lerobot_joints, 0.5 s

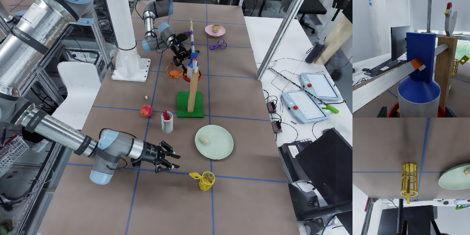R joints 63 -124 88 12 86 -130, 401 -832 235, 84 -1 -54, 1 100 0, 40. L joints -16 -148 -72 -158 -66 -21, 448 -235 257, 61 -71 -35, -76 -65 -1, 88. Camera 406 -1129 996, -2 57 -82, 100 7 2
{"right_j1.pos": 63.2, "right_j2.pos": -123.8, "right_j3.pos": 88.3, "right_j4.pos": 12.1, "right_j5.pos": 86.4, "right_j6.pos": -130.1, "right_grip.pos": 45, "left_j1.pos": -15.5, "left_j2.pos": -147.6, "left_j3.pos": -72.1, "left_j4.pos": -157.7, "left_j5.pos": -65.9, "left_j6.pos": -20.7, "left_grip.pos": 100}

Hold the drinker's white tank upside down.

{"right_j1.pos": 63.2, "right_j2.pos": -123.8, "right_j3.pos": 88.3, "right_j4.pos": 12.1, "right_j5.pos": 86.4, "right_j6.pos": -130.1, "right_grip.pos": 46, "left_j1.pos": -16.2, "left_j2.pos": -151.2, "left_j3.pos": -66.4, "left_j4.pos": -159.7, "left_j5.pos": -66.5, "left_j6.pos": -20.8, "left_grip.pos": 54}
